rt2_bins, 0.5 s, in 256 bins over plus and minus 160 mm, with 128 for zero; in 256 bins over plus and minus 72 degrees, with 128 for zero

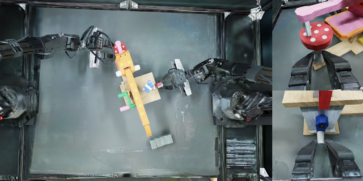R 79 -146 42, -27 73 -62, 94 33 -3, 14. L 205 40 69, -7 -91 -41, -100 9 -3, 16. Camera 10 10 846, 5 -6 -100, 1 -100 6

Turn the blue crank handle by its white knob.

0 143 133 130 129 128 126 255 128 128 126 128 128 128 255
